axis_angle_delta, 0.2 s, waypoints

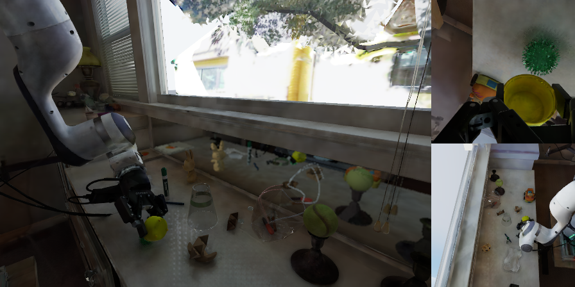R 374 -13 50, -7 -82 -56, 90 20 -39, 57. Camera 208 -444 396, 63 72 -28, 75 -66 -2

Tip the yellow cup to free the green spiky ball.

position: 1.0 -1.6 2.8; rotation: 0.04 0.72 0.69 47.9; gripper: 1.7
